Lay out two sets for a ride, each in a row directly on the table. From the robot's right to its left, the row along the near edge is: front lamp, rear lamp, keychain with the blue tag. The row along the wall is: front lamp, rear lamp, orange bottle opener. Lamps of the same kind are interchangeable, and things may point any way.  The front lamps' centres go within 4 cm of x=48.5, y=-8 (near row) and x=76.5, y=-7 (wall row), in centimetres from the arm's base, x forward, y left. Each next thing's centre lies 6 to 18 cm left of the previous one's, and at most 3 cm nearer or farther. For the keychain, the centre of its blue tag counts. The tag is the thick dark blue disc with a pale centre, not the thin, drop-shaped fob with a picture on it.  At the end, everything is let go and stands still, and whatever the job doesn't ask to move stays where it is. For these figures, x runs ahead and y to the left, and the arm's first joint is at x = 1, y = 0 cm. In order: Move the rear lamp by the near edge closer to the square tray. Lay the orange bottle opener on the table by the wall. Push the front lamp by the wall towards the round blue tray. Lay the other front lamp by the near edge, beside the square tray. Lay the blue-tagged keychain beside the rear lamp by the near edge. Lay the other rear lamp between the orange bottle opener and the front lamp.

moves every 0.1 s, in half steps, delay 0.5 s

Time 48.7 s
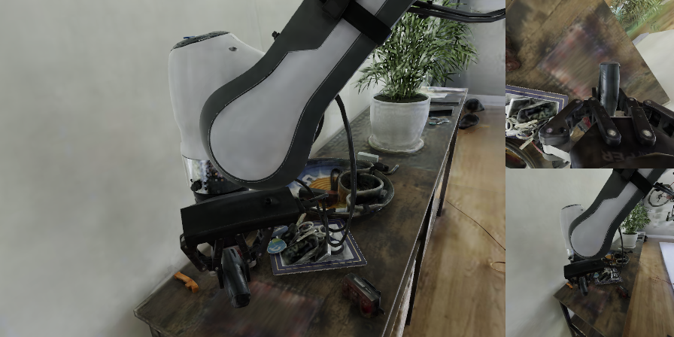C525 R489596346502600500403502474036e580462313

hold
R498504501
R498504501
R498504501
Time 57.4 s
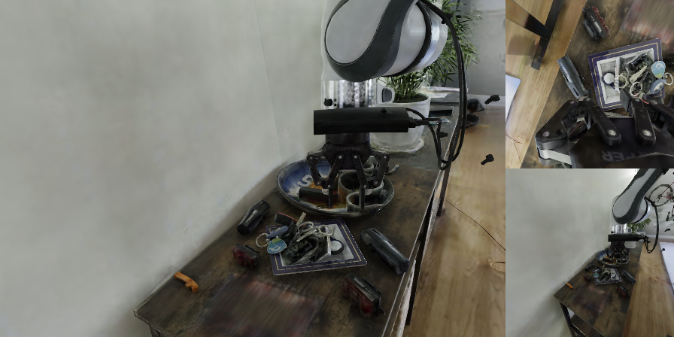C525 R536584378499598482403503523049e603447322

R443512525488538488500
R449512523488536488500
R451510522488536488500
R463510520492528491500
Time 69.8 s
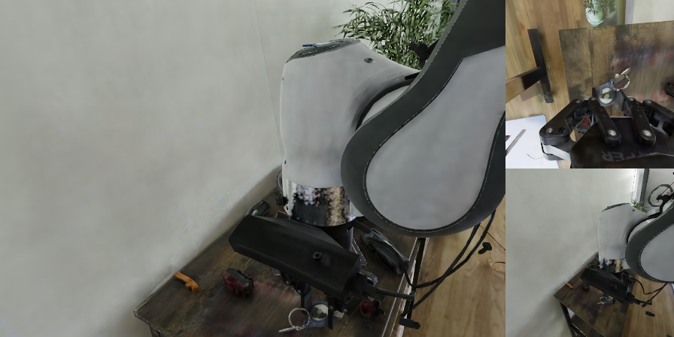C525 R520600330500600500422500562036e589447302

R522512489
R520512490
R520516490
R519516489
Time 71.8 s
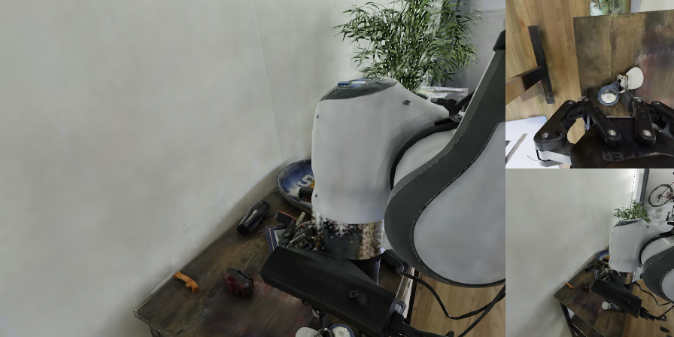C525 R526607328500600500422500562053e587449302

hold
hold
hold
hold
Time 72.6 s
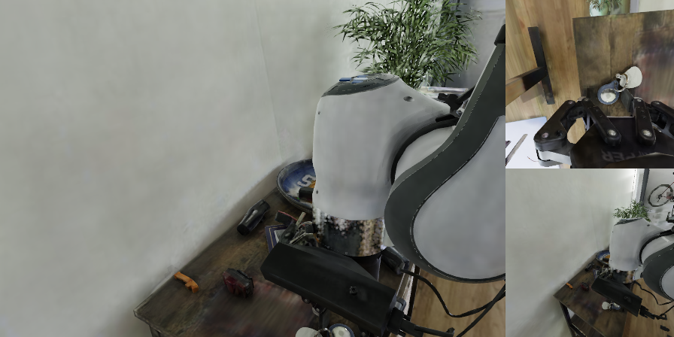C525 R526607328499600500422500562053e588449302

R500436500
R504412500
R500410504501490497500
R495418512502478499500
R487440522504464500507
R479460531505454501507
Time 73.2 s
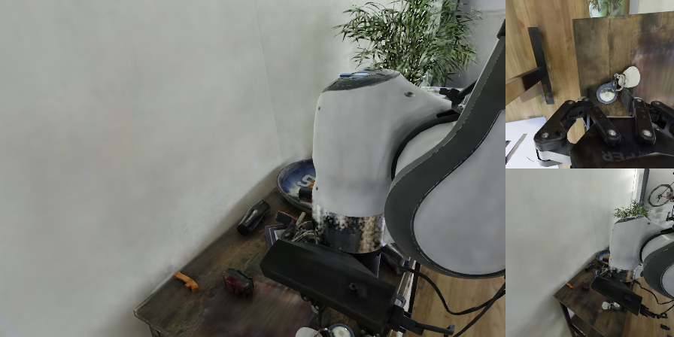C525 R525604328499600500422499562053e590447302

R471480538508448502505
R463490543508446502500
R456498543508444502500
R448502542508442502500
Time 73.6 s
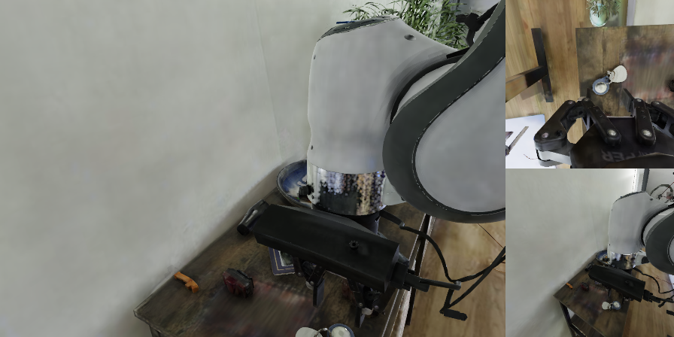C525 R523591328497600499417498556055e596441300

R445510544508442502500
R443516545508442502500
R441522546510444501500
R439524546510444501500
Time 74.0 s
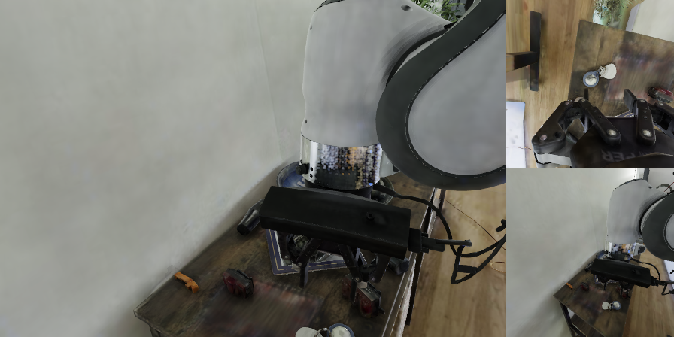C525 R520587332494600501406494532060e598440301

R439526546510444501500
R436526545510442501500
R437526547511442503500
R437526547511442503500
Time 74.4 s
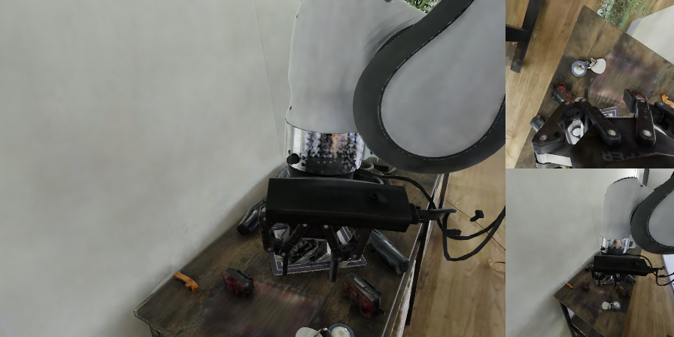C525 R514586337491600502400491504060e597442304

R439526546513444502500
R436526545513444502500
R439526543513446502500
R444526538511452503500
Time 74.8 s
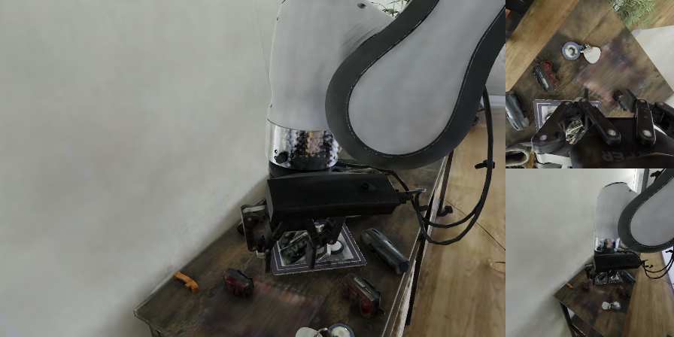C525 R507586343488599503404490476060e595445308

R450526534510460501500
R462526527507472500500
R467526522507478500500
R470524520506480499500
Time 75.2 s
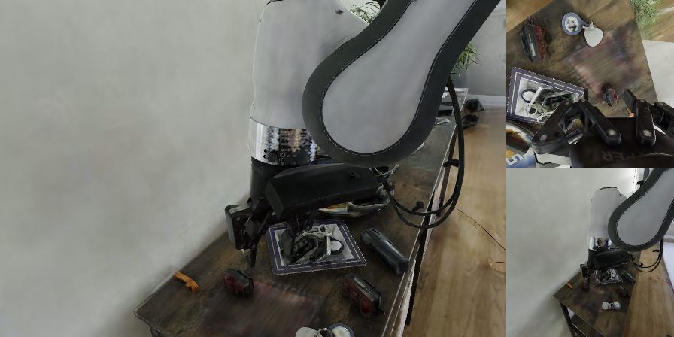C525 R500586348486599505414490450060e593448312

R470524520507478500500
R470524520507478500500
R473524521506478499500
R475524520506482499500
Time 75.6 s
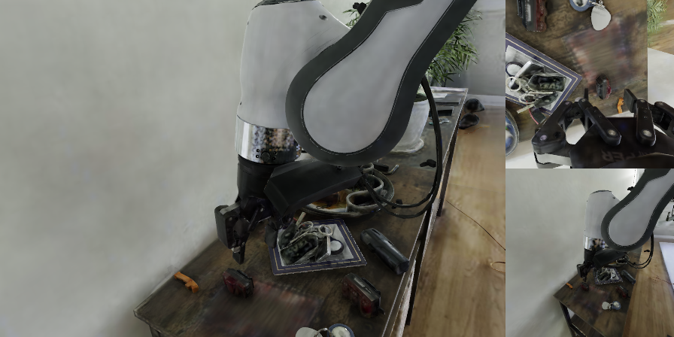C525 R496586351484598505424491436060e591451315

R480524517504488500500
R484524512503492498500
R487524510
R489524509
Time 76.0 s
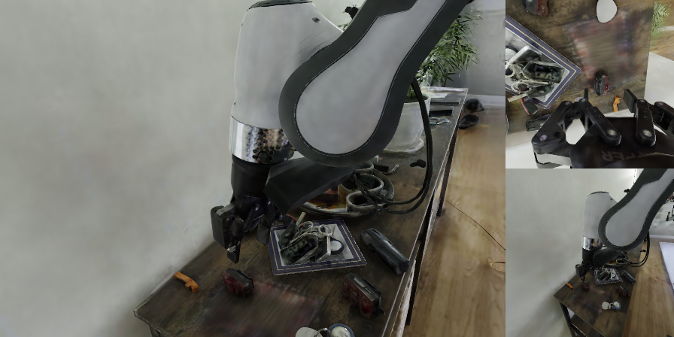C525 R493586353482598506431492428060e591452316

R489524509
R489524509
R491522508
R494516506
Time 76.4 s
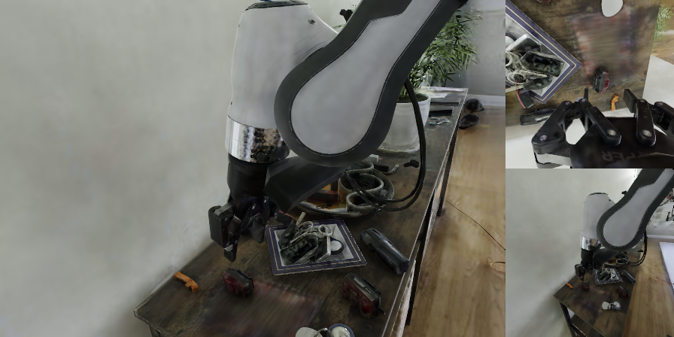C525 R492587354482598506434492425060e590453317

R497508502
hold
R501496497
R502494496
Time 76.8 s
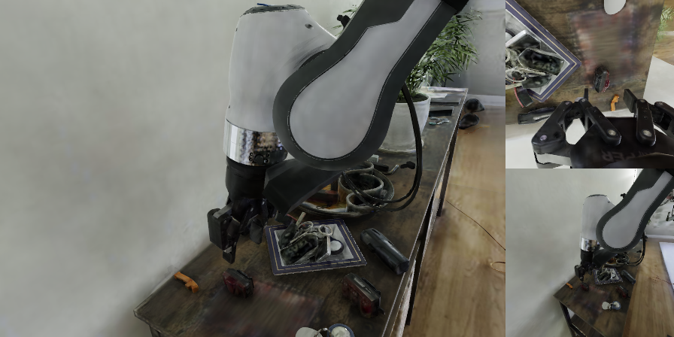C525 R491589354482598507436494424060e589454318

R503494498
R504496500
R504496500
R504496500
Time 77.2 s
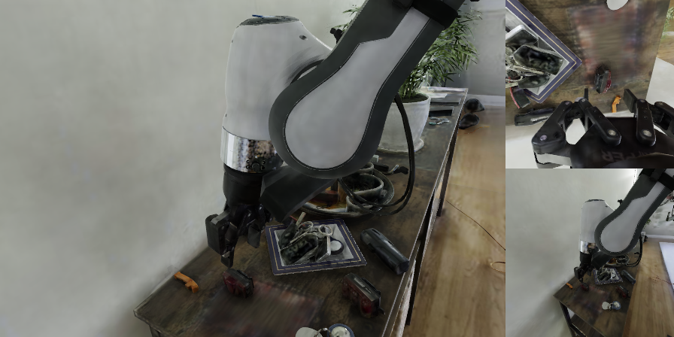C525 R490590355482598507435494424060e588456319

R504496500
R504496500
R504496500
R504496500
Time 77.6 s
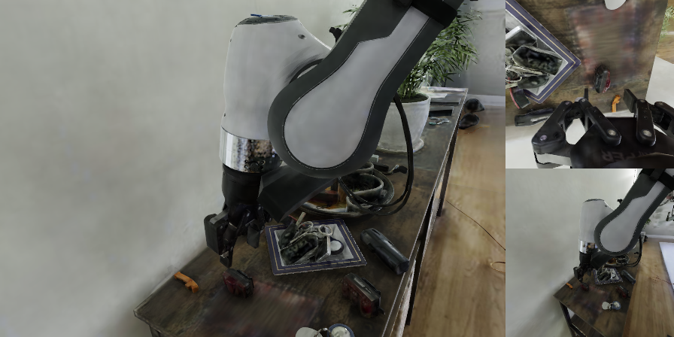C525 R490590355483598507435494425060e588456319

R504496500
R504498500
R503498498
R505500497
R503500498
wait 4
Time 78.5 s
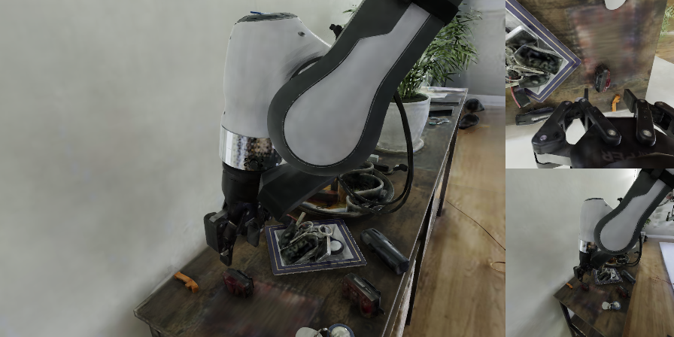C525 R490590355483598507435494424060e588456319

R495526503501498502500
R491550505501494502500
R487570505501494502500
R478584511499494503500
R472584512500494504500
R467576515502494503500
R465564516502494503500
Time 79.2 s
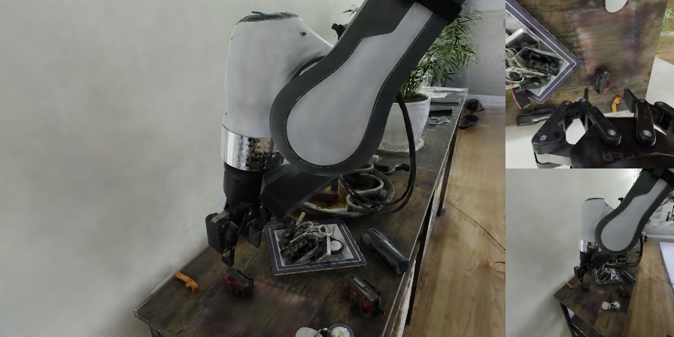C525 R491590354483598507435494424060e588456319

R467554515502494503500
R468538512503496505500
R470528513503494505500
R474522511505494504500
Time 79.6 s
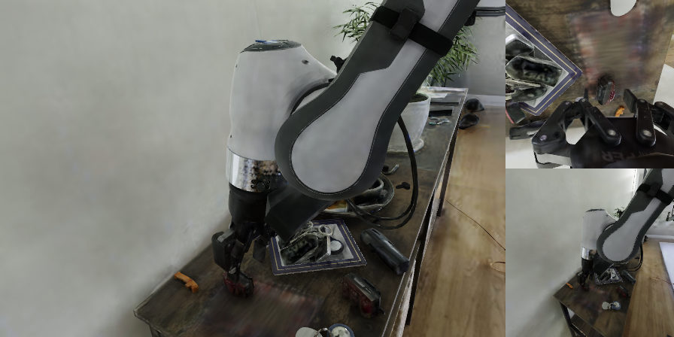C525 R492600354484599505435494424060e585461321

R476518510504494502500
R477516509504496502500
R479518508502496503500
R484518507502496503460
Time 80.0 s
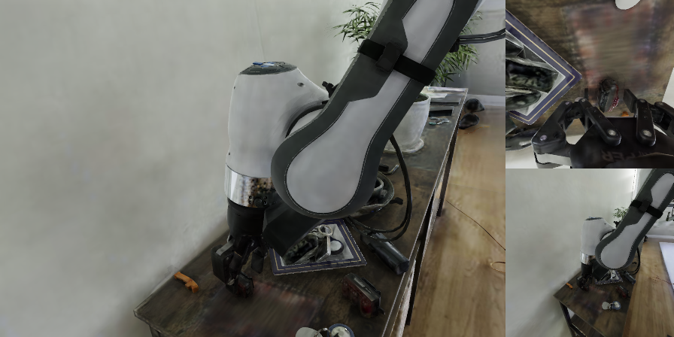C525 R491604355484599505435493424060e583464322

R488514507501496502460
R493510504501498502460
R497502502500500500460
R500496500500500500465
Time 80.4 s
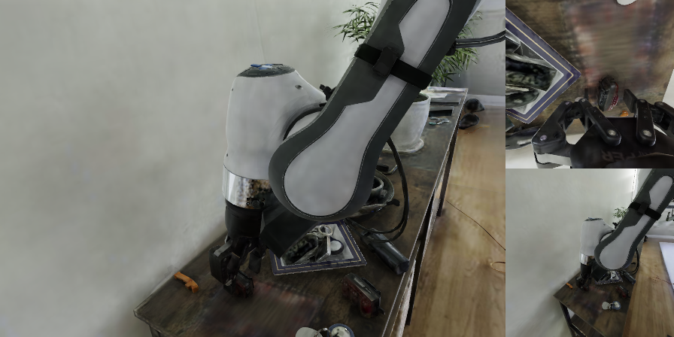C525 R489604355483598506436494423060e582466322

R503496498500500500465
R503496498500500500466
R503496498
R503496498
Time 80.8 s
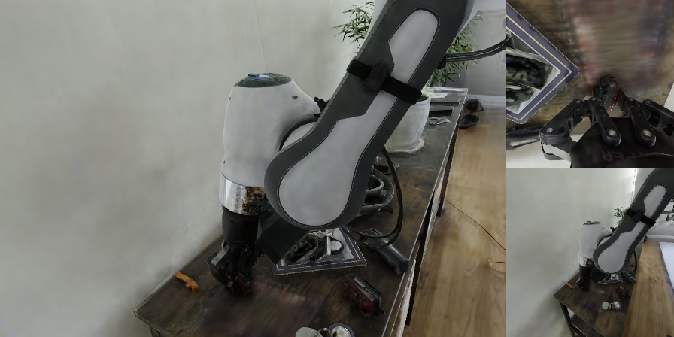C525 R487607356482598507437494422035e581468323

R503496498
R503496498
R507478496
R511458496
R516428493
R524404490
R527418486
R530442484495502496490
R528468484495502496490
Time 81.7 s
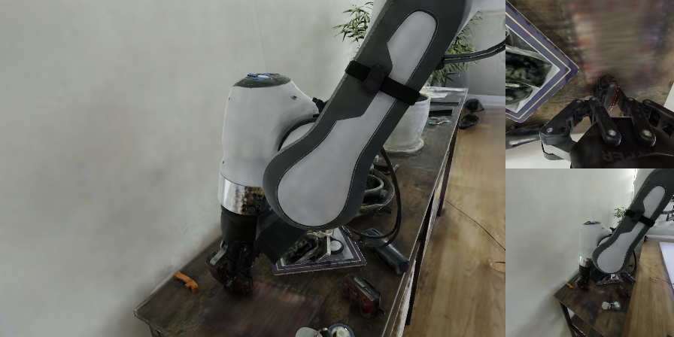C525 R487606356482598507437494422034e581467322

R525486483492502495490
R519492484493500497490
R515492486493500497490
R513490490
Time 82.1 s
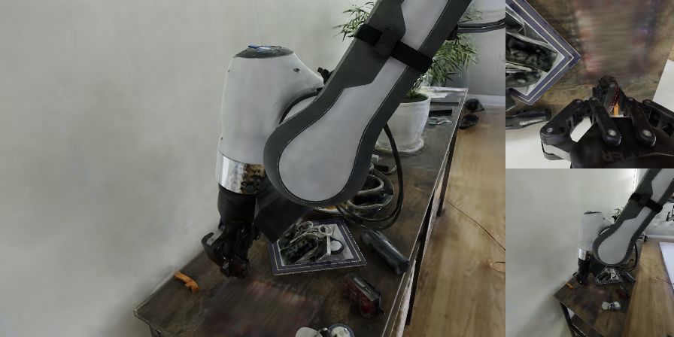C525 R487596357480598509438495422034e584462320

R509488495
R505492497
R502496499
hold
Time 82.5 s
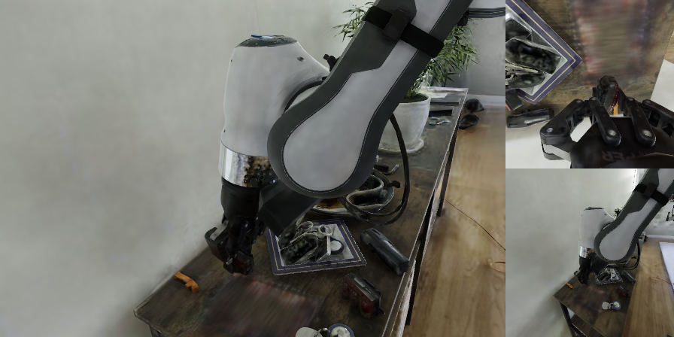C525 R489595356481598508437494422034e585460320

hold
R498504501
R497502502
R497502502
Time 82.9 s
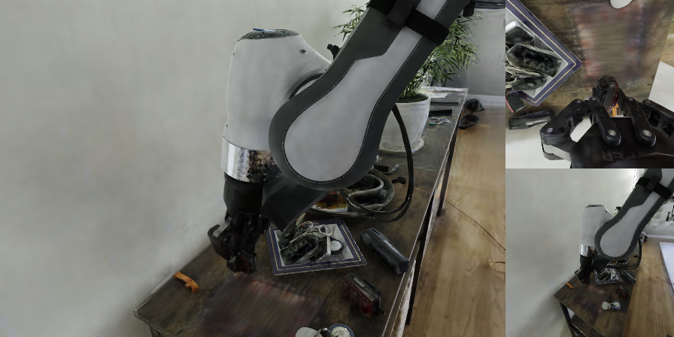C525 R490594355482598506437493422034e587458320

R497502502
R497502502
R497502502
R497502502
R497502502
R497502502
R497502502
R497502502
R497502502
R497502502
R485502525500508500490
R476502549500514500490
R465504574500520500490
R458508590501526497490
R455512592501528497490
R452520591499530498490
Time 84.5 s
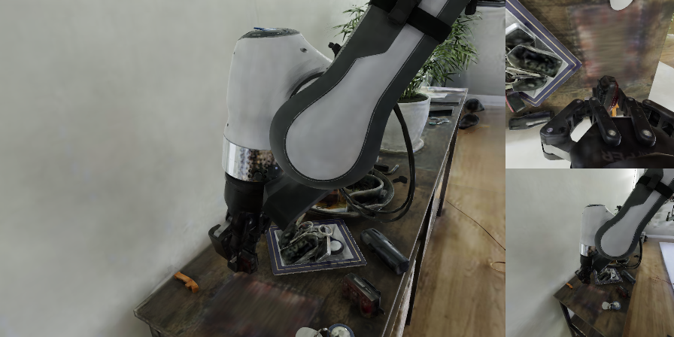C525 R490594355482598506437493422034e587459320

R452526584500528500490
R459528571500526500490
R468540552502520499490
R477546535501516497490
